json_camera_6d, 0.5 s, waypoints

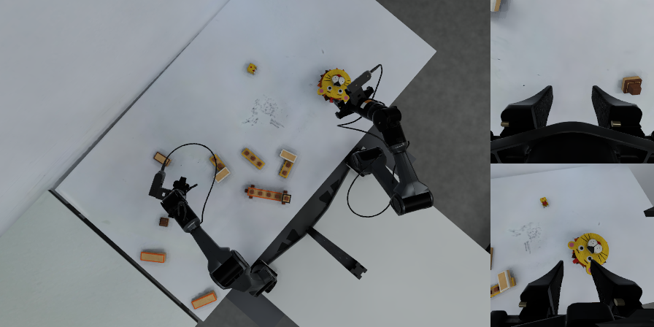R 332 -229 1180, -36 -41 84, 78 -63 2, 47. L -245 116 1253, -13 0 99, -30 95 -4, 55. Camera 1340, 0 -4 -100
{"right": {"position": [0.332, -0.229, 1.180], "rotation": [-0.516, -0.660, -0.546, 0.778, -0.628, 0.024], "gripper": 0.047}, "left": {"position": [-0.245, 0.116, 1.253], "rotation": [0.944, 0.306, 0.124, -0.303, 0.952, -0.041], "gripper": 0.055}}

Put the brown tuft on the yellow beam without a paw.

{"right": {"position": [0.332, -0.229, 1.180], "rotation": [-0.516, -0.660, -0.546, 0.778, -0.627, 0.024], "gripper": 0.048}, "left": {"position": [-0.309, 0.215, 1.248], "rotation": [0.987, 0.146, 0.073, -0.145, 0.989, -0.013], "gripper": 0.057}}
